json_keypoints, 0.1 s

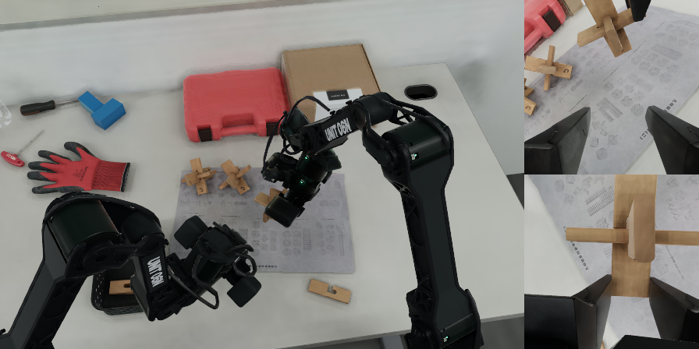R 331 -131 120, -6 25 -97, 77 -60 -20, 28. L 252 -7 130, 65 -46 -60, -72 -63 -30, 41. Camera -136 -28 949, 56 -5 -83, -9 -100 0
{"right": {"points": [338.3, -161.1, 236.4, 312.1, -116.9, 125.3, 349.5, -146.0, 115.5]}, "left": {"points": [173.5, 47.6, 202.0, 230.2, -26.4, 120.7, 273.6, 11.9, 138.6]}}

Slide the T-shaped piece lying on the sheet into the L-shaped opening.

{"right": {"points": [347.8, -146.9, 238.0, 337.2, -125.7, 120.0, 353.4, -137.4, 118.1]}, "left": {"points": [173.0, 66.2, 211.0, 226.7, 2.2, 119.6, 271.6, 37.2, 142.0]}}
